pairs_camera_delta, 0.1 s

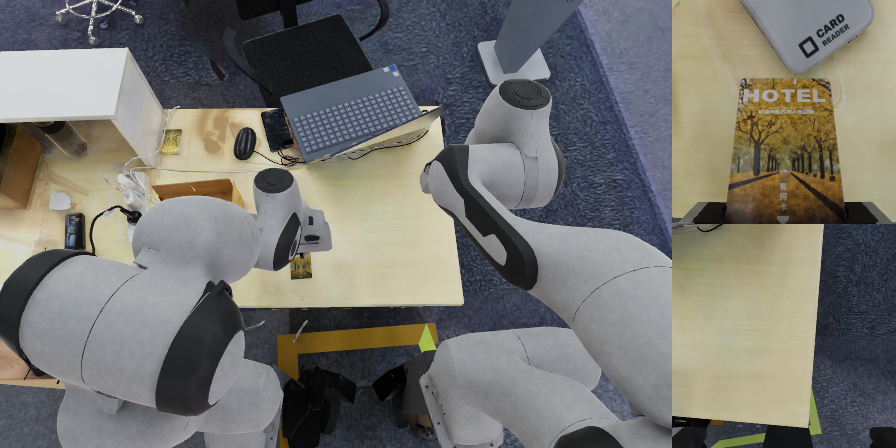R 257 -63 851, -1 41 91, 100 -8 4, 78. L -110 71 1002, 0 53 85, 100 -5 3, 51. Camera 1057, 0 -40 -92

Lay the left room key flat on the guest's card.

L: position x=+21 y=+32 z=+42 rotation rx=+6.8 ry=-0.1 rz=-1.6 grip=-4
